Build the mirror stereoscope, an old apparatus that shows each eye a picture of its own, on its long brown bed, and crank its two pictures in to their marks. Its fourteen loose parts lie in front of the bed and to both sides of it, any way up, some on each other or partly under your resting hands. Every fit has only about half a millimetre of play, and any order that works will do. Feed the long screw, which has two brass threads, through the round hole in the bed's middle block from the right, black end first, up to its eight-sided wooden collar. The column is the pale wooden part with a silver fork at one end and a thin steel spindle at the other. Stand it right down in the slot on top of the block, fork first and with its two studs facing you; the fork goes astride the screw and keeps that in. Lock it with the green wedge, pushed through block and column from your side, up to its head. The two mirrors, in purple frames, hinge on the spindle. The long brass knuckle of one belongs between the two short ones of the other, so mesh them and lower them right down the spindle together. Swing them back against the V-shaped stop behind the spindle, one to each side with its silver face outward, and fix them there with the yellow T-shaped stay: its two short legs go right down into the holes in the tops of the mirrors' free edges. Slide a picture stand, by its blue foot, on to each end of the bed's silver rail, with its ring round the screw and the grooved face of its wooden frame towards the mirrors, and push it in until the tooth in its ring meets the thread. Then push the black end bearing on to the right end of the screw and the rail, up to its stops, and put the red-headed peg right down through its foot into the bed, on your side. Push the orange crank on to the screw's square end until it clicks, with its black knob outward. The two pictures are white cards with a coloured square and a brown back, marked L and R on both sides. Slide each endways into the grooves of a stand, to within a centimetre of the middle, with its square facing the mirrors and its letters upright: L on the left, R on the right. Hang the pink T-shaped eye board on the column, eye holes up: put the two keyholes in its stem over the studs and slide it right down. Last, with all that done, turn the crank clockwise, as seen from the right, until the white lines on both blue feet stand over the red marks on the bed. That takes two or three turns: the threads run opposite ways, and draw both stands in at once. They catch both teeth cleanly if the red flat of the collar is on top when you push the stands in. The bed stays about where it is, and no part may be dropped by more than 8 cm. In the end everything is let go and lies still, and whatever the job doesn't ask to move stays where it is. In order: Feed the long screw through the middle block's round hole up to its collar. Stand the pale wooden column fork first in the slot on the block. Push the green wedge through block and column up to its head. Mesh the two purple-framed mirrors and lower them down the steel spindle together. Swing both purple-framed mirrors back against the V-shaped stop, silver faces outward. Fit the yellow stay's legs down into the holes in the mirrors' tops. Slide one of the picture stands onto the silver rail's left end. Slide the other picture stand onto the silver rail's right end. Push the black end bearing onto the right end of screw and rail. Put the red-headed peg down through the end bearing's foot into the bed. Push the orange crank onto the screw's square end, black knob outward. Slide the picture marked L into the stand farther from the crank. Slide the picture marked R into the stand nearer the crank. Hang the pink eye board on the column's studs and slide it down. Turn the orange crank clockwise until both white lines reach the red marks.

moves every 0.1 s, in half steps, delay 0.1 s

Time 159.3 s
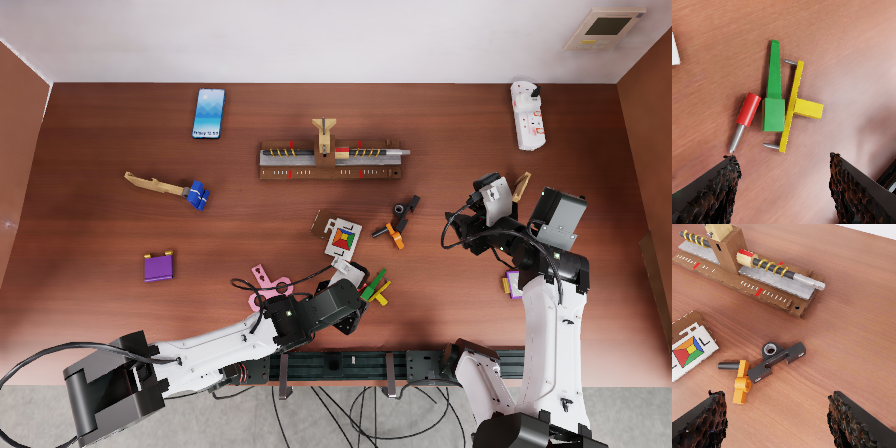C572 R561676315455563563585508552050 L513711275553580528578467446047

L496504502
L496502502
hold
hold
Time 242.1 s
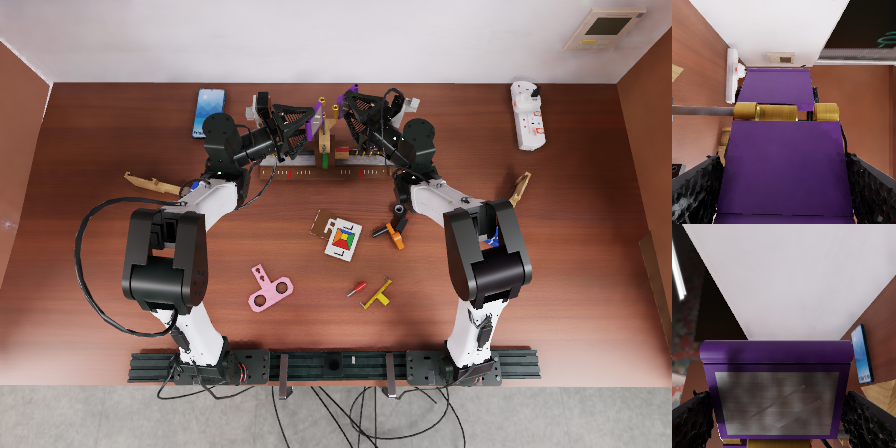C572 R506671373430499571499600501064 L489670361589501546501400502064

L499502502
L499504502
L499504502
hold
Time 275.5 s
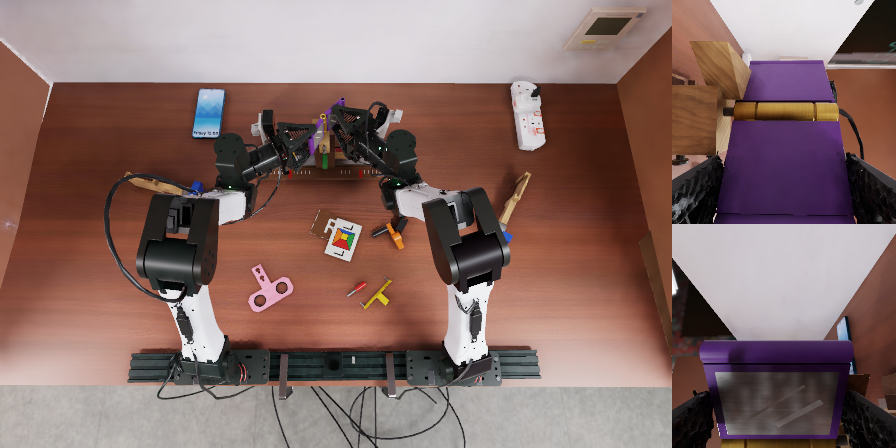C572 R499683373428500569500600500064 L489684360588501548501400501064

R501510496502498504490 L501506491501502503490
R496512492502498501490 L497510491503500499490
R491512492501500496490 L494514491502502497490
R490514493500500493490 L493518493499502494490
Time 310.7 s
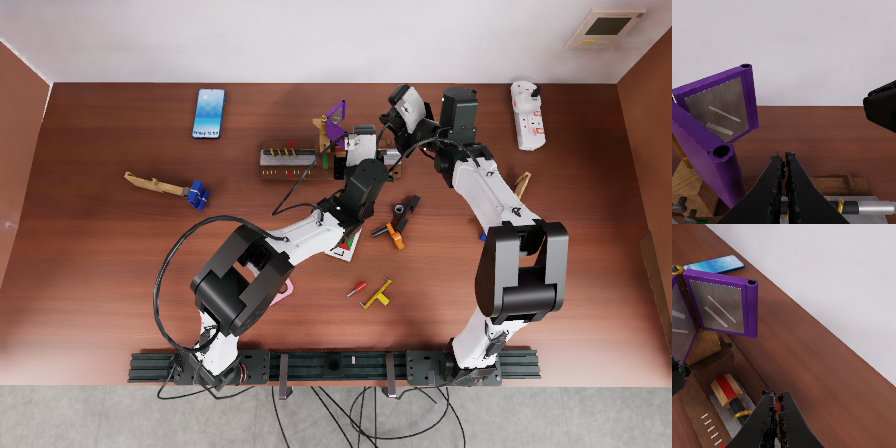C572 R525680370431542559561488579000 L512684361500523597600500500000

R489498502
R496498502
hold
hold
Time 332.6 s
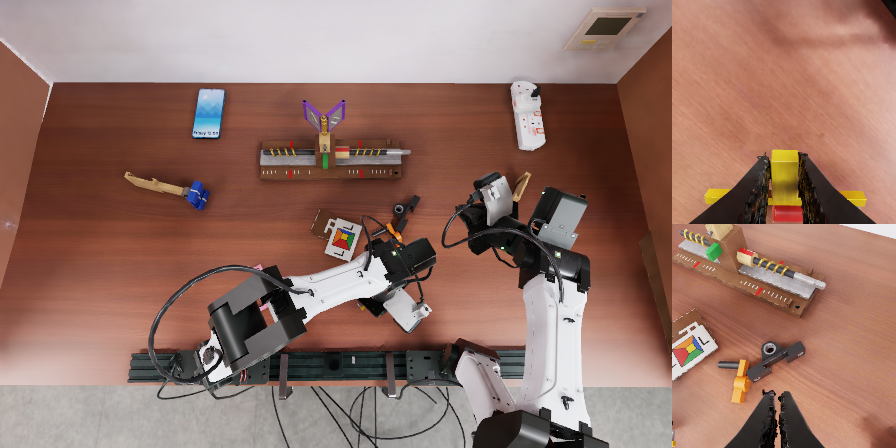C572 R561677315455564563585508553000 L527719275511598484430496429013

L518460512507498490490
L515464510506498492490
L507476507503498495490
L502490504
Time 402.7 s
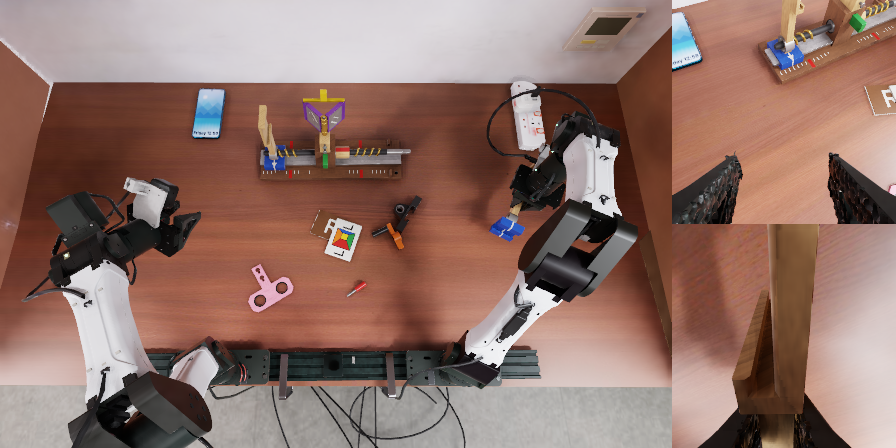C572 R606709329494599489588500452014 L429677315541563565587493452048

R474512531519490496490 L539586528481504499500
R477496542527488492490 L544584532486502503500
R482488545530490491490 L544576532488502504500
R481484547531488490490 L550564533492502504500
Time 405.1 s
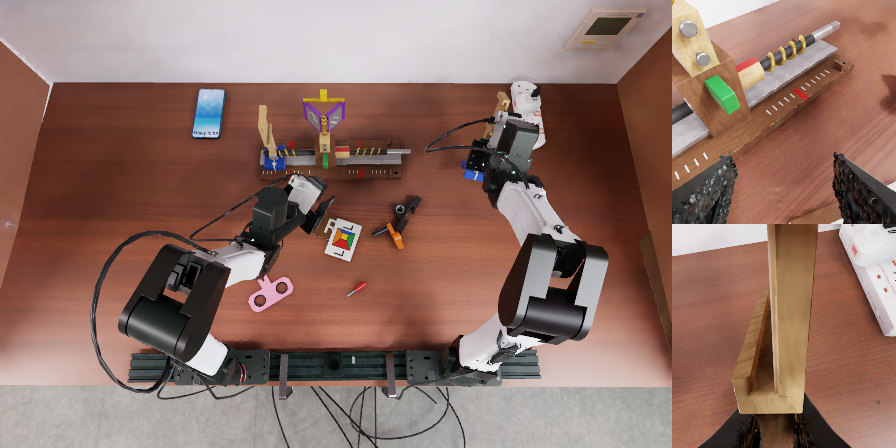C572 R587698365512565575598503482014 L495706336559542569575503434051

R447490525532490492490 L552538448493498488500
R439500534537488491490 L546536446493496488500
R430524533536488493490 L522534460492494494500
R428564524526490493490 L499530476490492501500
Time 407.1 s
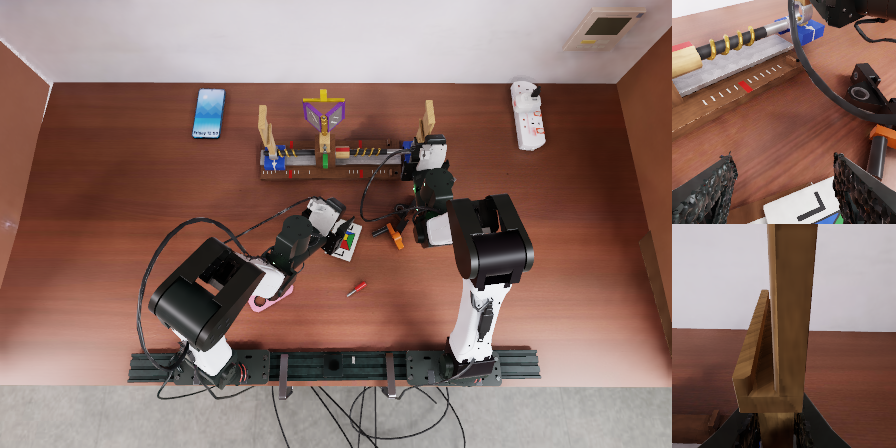C572 R551703371496513599600499504014 L506711326562539568575495434051

R503518495
R503516495
R503516495
R502516494
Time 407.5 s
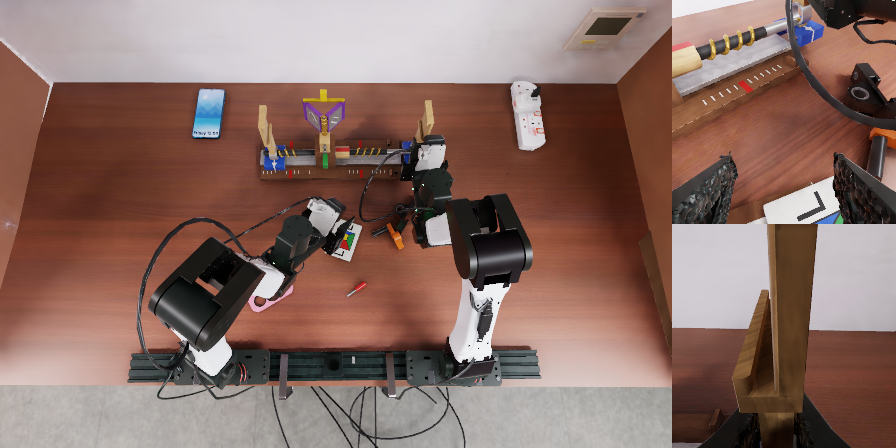C572 R551703371496513599600499504014 L506711326562539568575495434051

R501516496
R499512497
hold
hold
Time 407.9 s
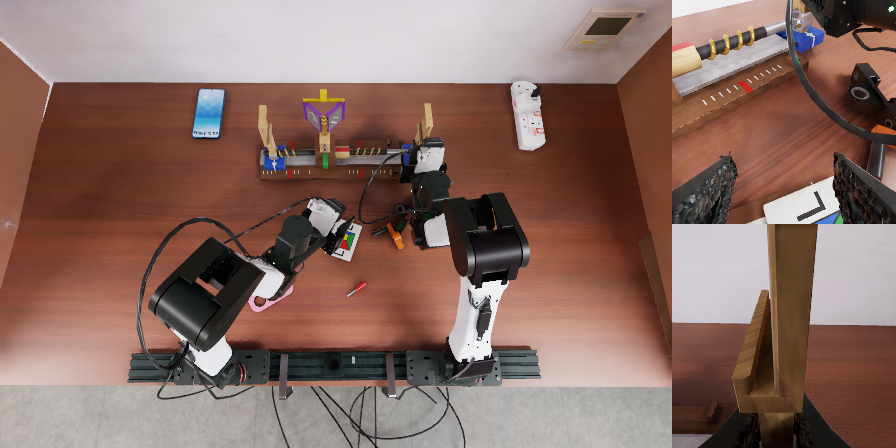C572 R551705370498514599600499503014 L506711326562539568575495434051

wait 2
R503498499
R507498500501500503490
R503496499
R497496501
R497496501
R497496501
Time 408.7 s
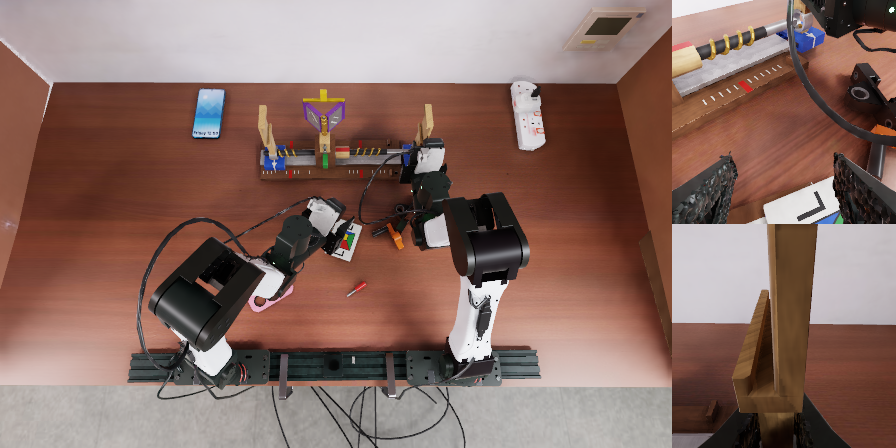C572 R551705370498514599600499502014 L506711326562539568575495434051

R496496502
R496496502
R496496502
R496496502
R496496502
R496496502
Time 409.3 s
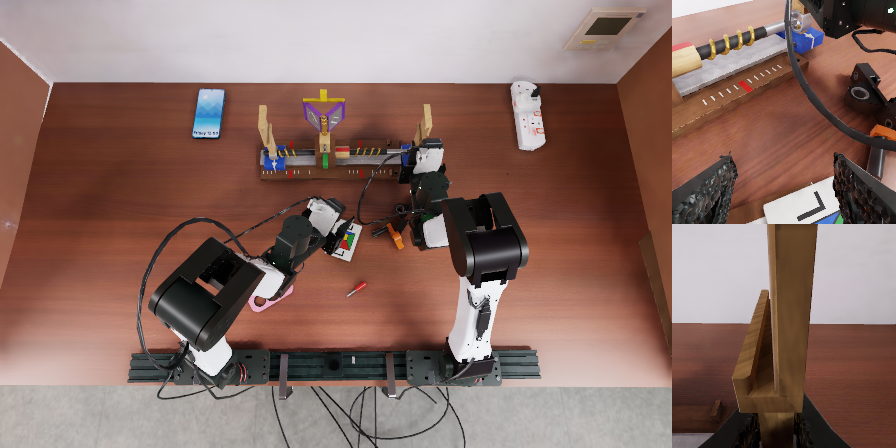C572 R550705370498514599600499502014 L506711326562539568575495434051

R496496502
R498496503
R498498503
R498498503
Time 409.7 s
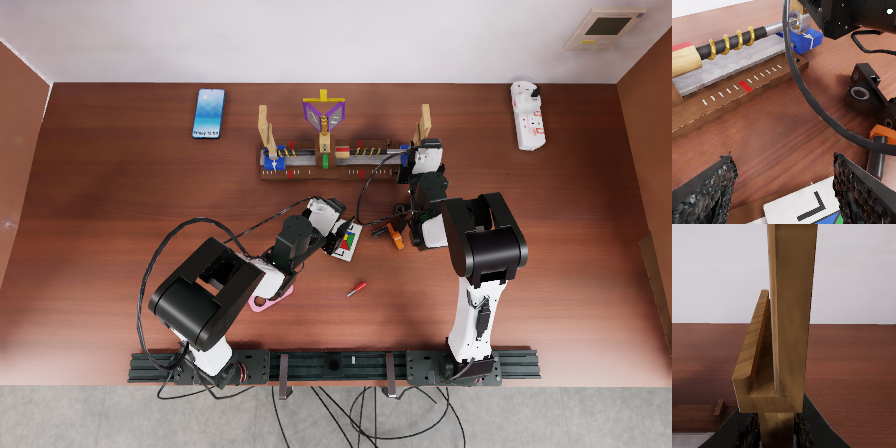C572 R549705370498514599600499502014 L506711326562539568575495434051

R496498502
R496498502
R496496502
R496496502
R496496502
R495496504
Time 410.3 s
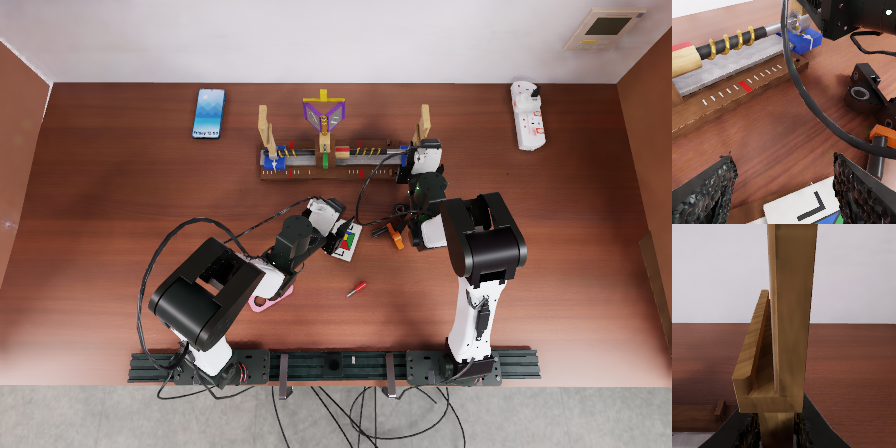C572 R549705370498514599600499502014 L506711326562539568575495434051

R493496503
R493496503
R493496503
R491496503
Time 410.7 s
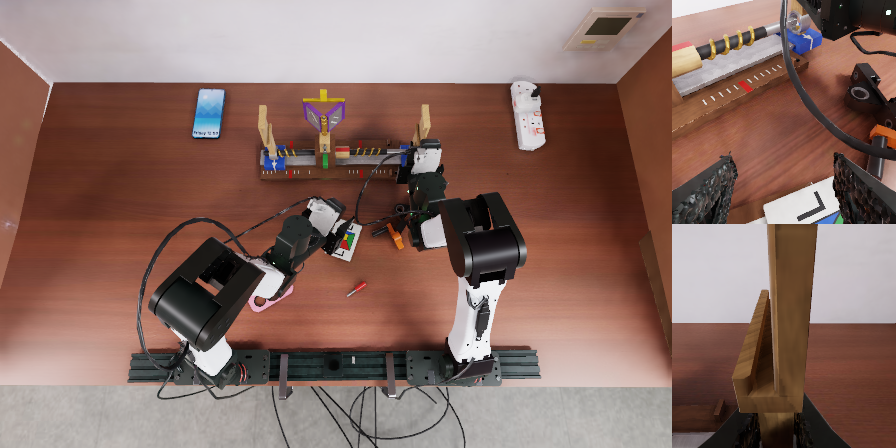C572 R549705370499514599600499501014 L506711326562539568575495434051

R491496503
R491496503
R491496503
R489496502
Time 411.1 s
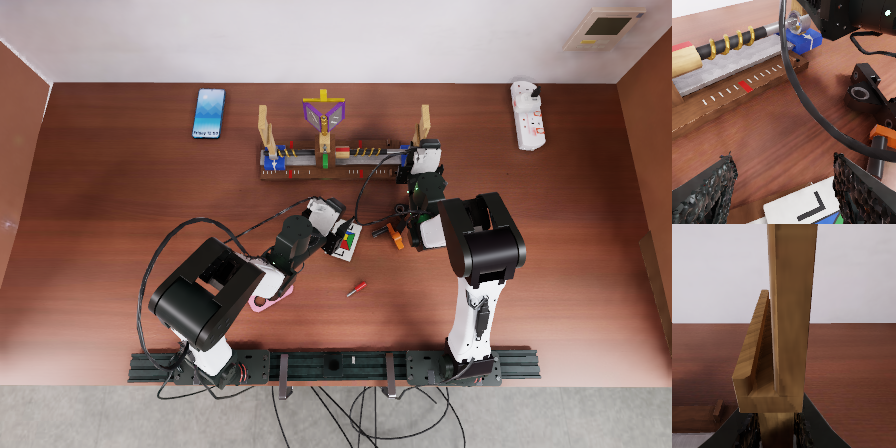C572 R549705370500514599600499500014 L506711326562539568575495434051

R489498502
R488496504
R488496504
R486496503
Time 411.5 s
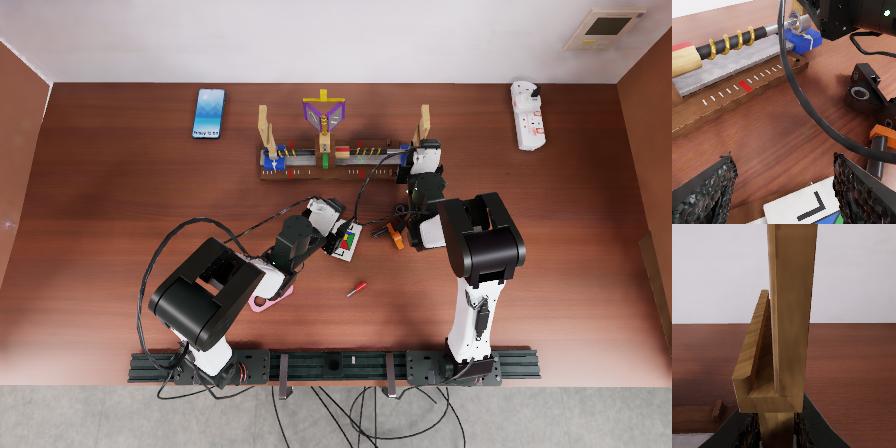C572 R549705370501514599600499500014 L506711326562539568575495434051

R486498503
R483496503502494501490
R483496503502494501490
R482496502502494501490
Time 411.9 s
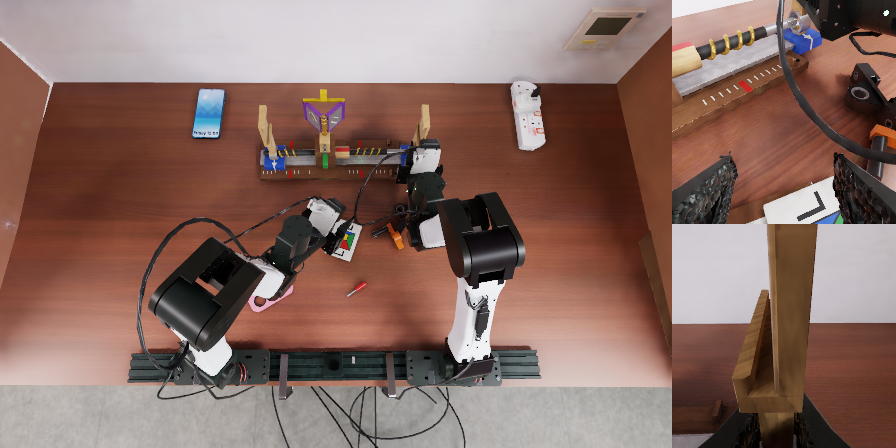C572 R549705370501514599600499499014 L506711326562539568575495434051

R482496502502494501490
R482496502502494501490
R481496504502492501490
R481498504501492503490
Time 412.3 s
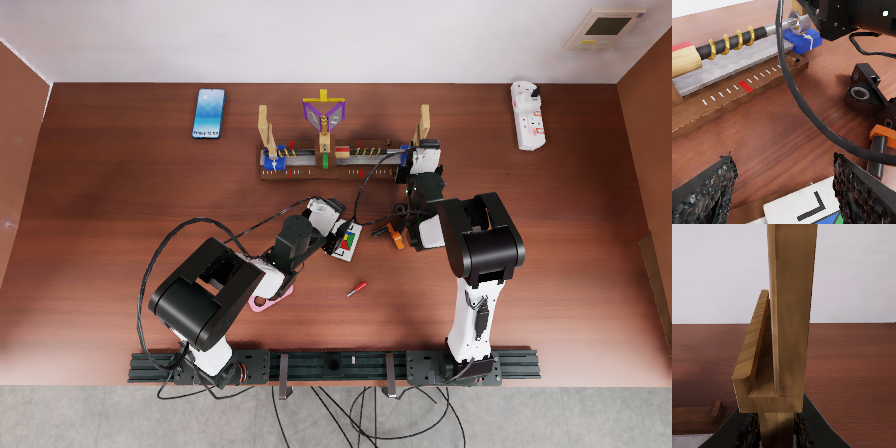C572 R549705370502514599600499498014 L506711326562539568575495434051

R482496502501492503490
R482496502501492503490
R482496502501492503490
R500500500500500500490
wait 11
R504498501502498501490
R512496501501494503490
R512496501501494503490
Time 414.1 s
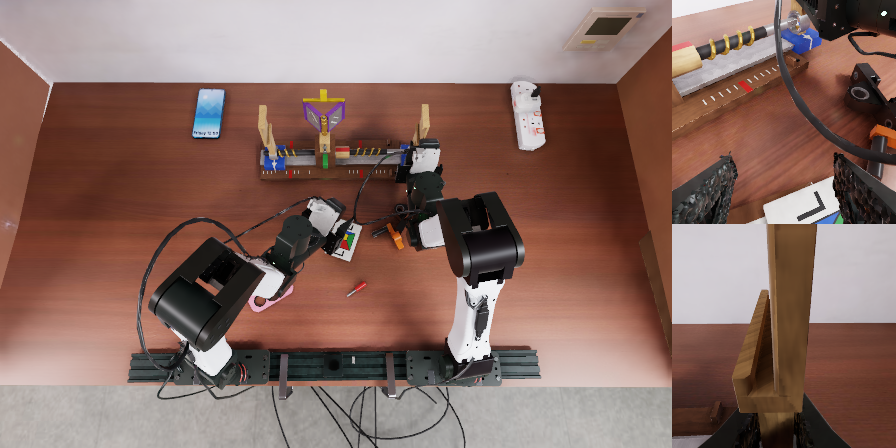C572 R549705370502514599600499499014 L506711326562539568575495434051

R510494499501494503490
R510494499
R511496498
R511494498
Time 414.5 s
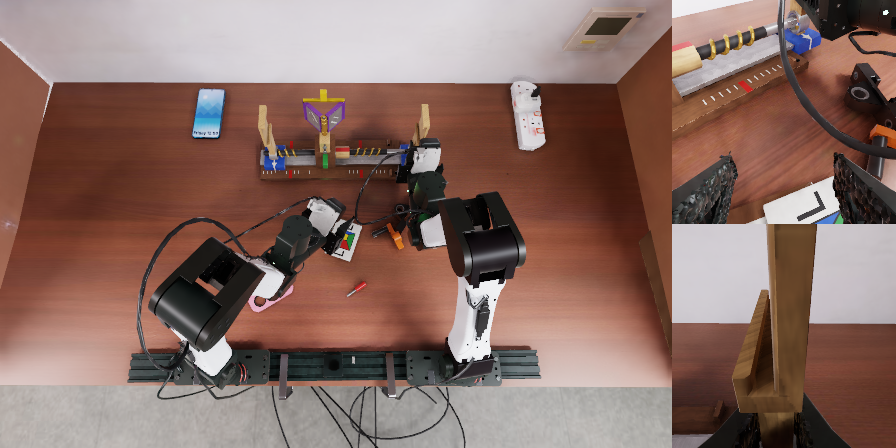C572 R549705370499514599600499501014 L506711326562539568575495434051

R510494499
R507494497
R504496498
R502496497
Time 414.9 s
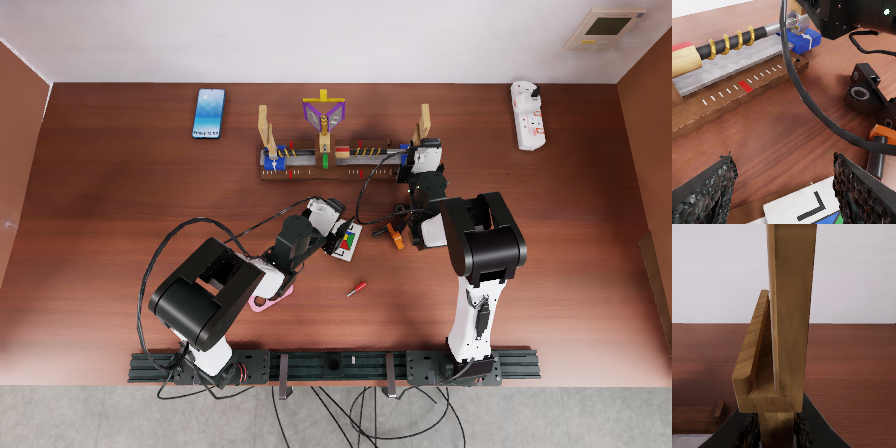C572 R549706370498514599600500502014 L506711326562539568575495434051

R501496498
R501498498
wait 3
R499498497
R501498496
R501496496
R499496494
R499496494
R499494494
R498494496
R499494497
R498492499
R498494499
R497496501
R497496501
R497496501
R497498501
hold
R497500501
R497500498
R497500498
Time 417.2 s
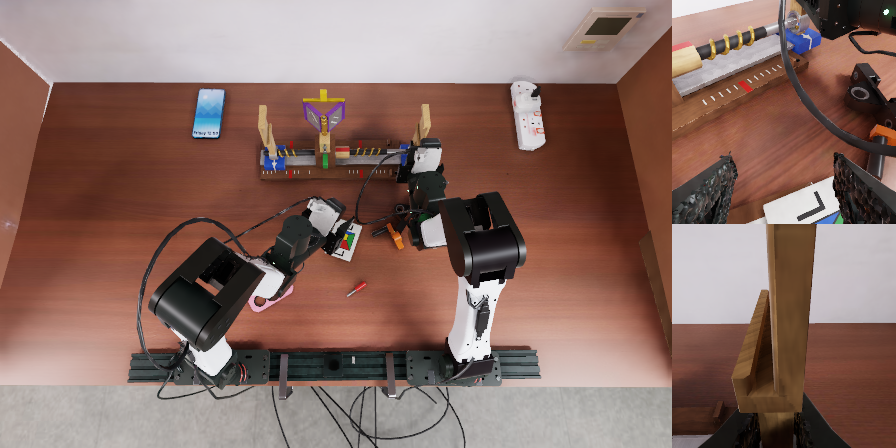C572 R549705370499514599600500501014 L506711326562539568575495434051

R497500498
R495498497
R495498497
R497496498
R496496499
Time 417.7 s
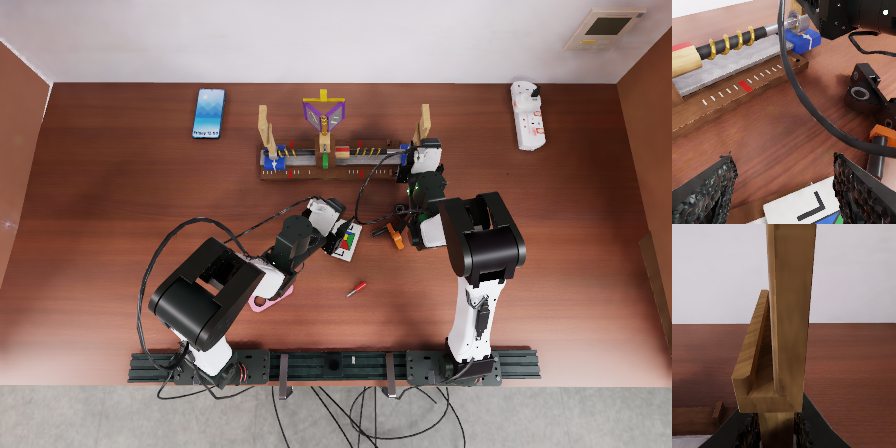C572 R549705370500514599600500500014 L506711326562539568575495434051

R494496498
R494496498
R494496498
R491496499
R491496499
R491496499
R491498499
R488498499
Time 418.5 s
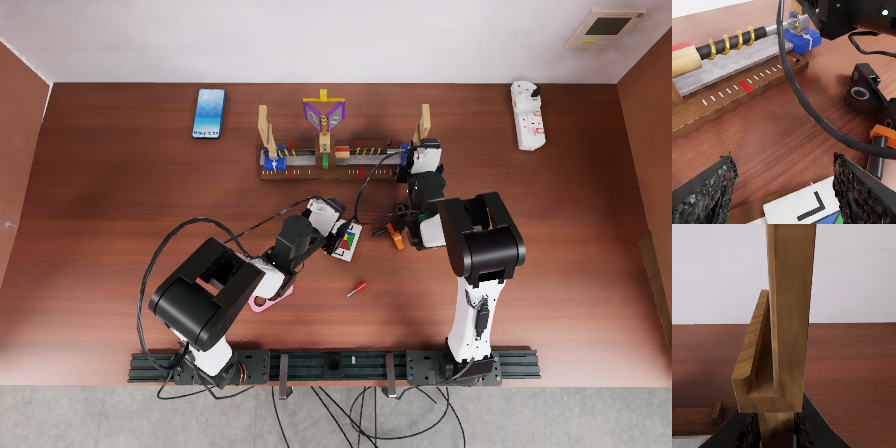C572 R549705370500514599600500500014 L506711326562539568575495434051

R488498499
R488498499
R487498498
R486498500
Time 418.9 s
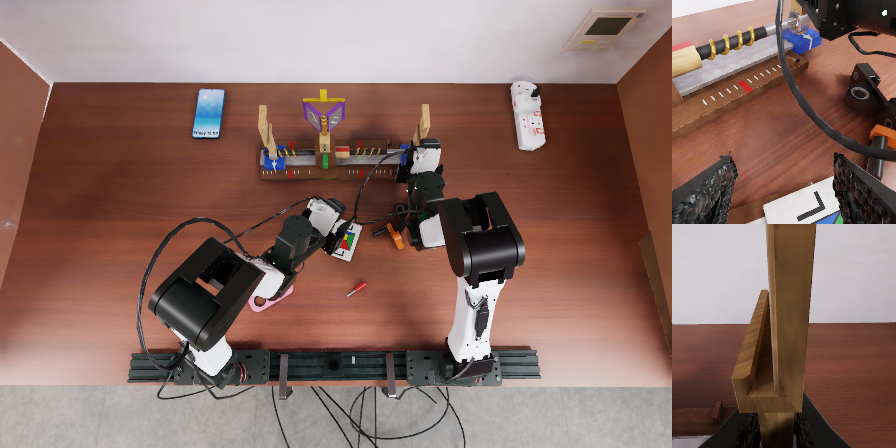C572 R549705370501514599600499499014 L506711326562539568575495434051

R486498500502494501490
R486498500502494501490
R484498499500494500490
R483500501500494500490
R483498501502494501490
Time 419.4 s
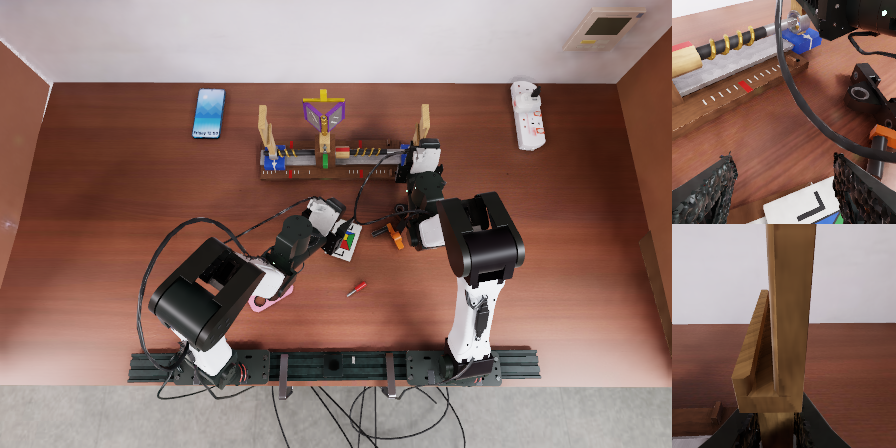C572 R549705370501514599600499499014 L506711326562539568575495434051

R481498499501494503490
R481500499501494503490
R483498501501492503490
R483500501501492503490
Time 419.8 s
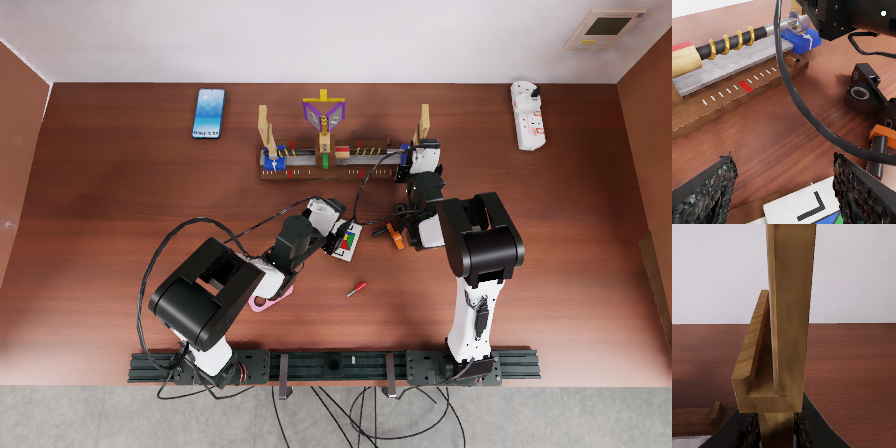C572 R549705370502513599600499498014 L506711326562539568575495434051

R481498499501492503490
R481498499501492503490
R483498501501492503490
R483498501501492503490
R483498501501492503490
R488498499501492503490
R494498501501492503490
R499498502501492503490
R504498501501492503490
R510496499501494503490
R512496501501494503490
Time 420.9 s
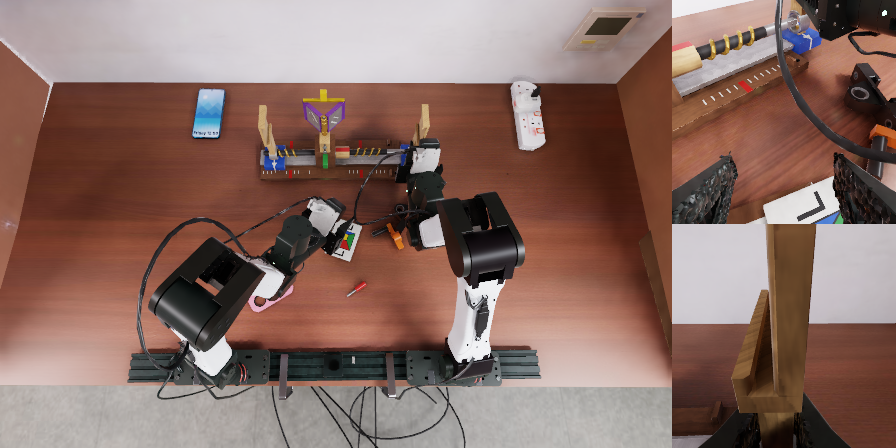C572 R549705370501514599600499499014 L506711326562539568575495434051

R512498501
R513500502
R516502501
R516500501
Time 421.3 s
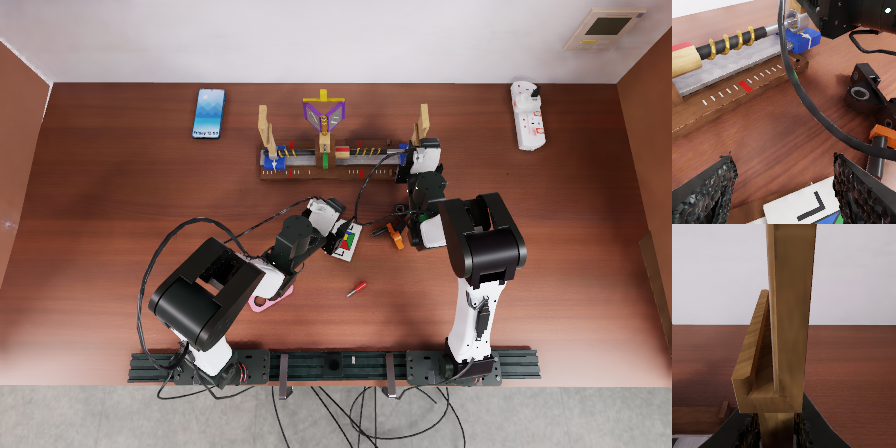C572 R548705370498513599600500502014 L506711326562539568575495434051

R513502502
R512500501
R509502501
R507502500
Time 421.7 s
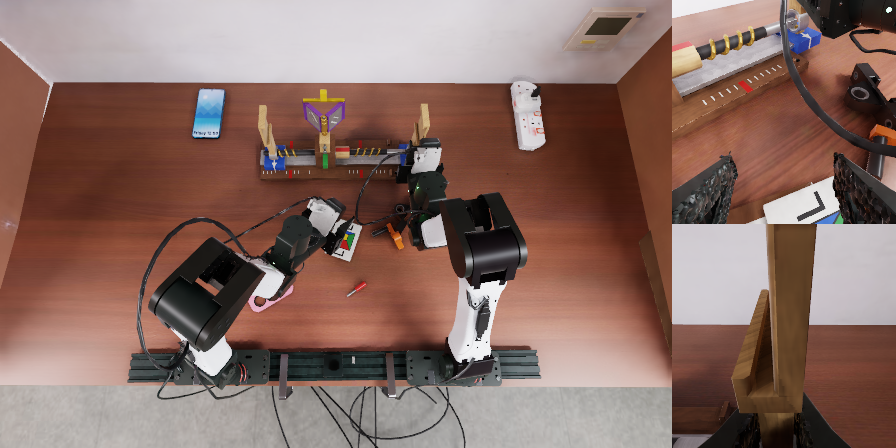C572 R548705370497513599600500503014 L506711326562539568575495434051

R507502500
R506504499
R507502497
R507502497
R506500499
R500500500500500500490
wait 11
R507500500
R512502501
R517502499500502500490
R517502499
R517502499
R517502499
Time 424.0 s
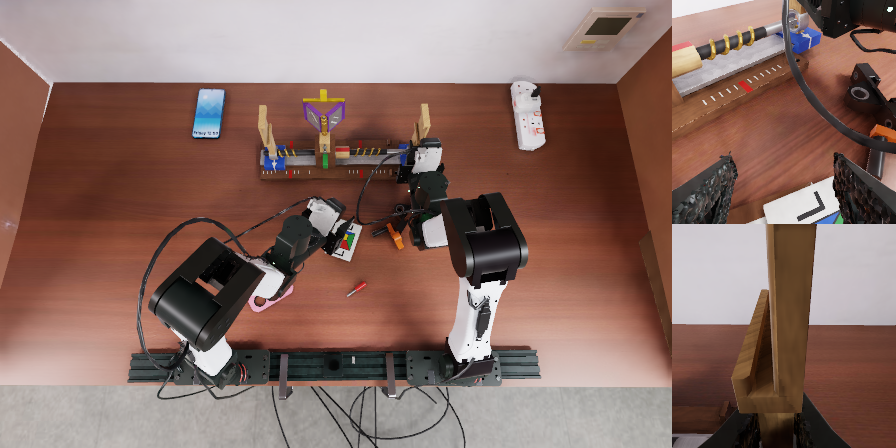C572 R549705370496513599600500504014 L506711326562539568575495434051

R522502500
R526502501499506497490
R524502499499506497490
R524502499499508497490
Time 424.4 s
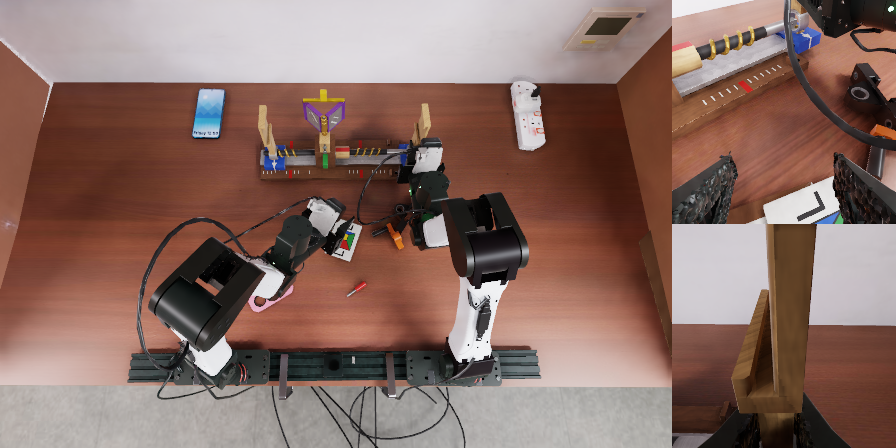C572 R549705370495513599600501505014 L506711326562539568575495434051

R524502499499508497490
R524502499499508497490
R524502499499508497490
R524502499499508497490
R520502499499506497490
R519502501499506497490
R517502499499506497490
R514504500499506497490
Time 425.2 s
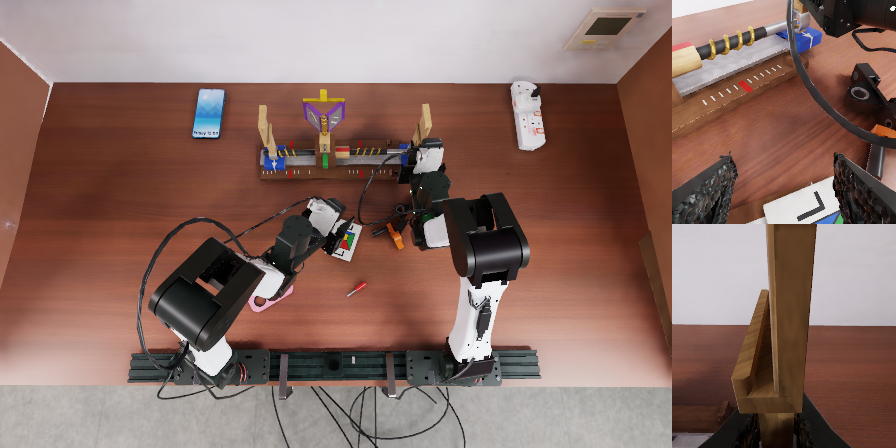C572 R549705370495513599600501505014 L506711326562539568575495434051

R513502502499506497490
R511500502
R509500504
R508500503
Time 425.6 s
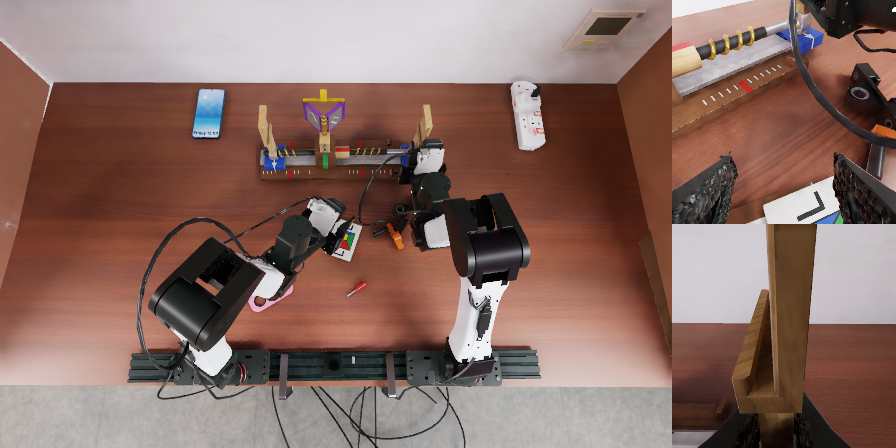C572 R550705370495514599600501505014 L506711326562539568575495434051

R508500503
R505500503
R503500502
hold
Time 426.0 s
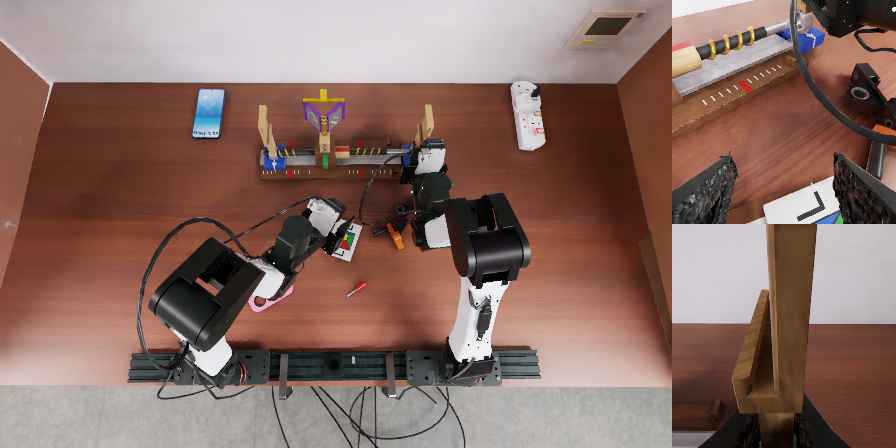C572 R551705370497514599600500503014 L506711326562539568575495434051

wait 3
R498500503
R498500503
R495500504
R491500503
R491500503
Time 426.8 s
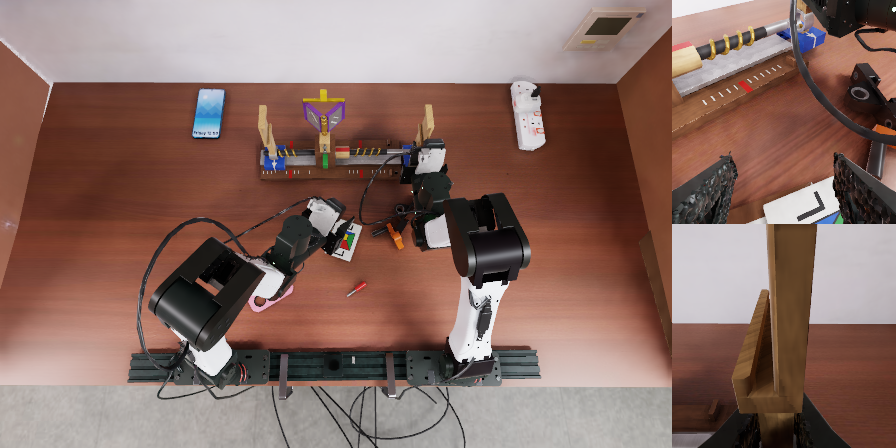C572 R551705370497514599600500503014 L506711326562539568575495434051

R491500503
R488500504
R488500504
R489502502
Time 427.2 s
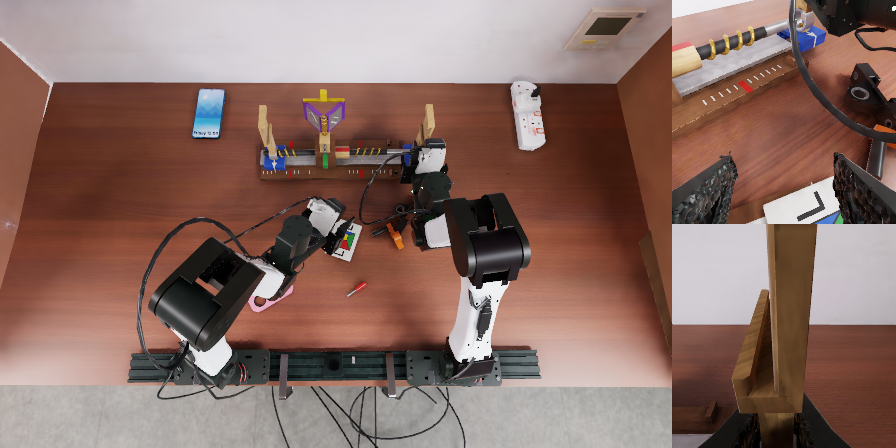C572 R551705370498513599600500502014 L506711326562539568575495434051

R488504499
R488506499
R491506499
R491506499
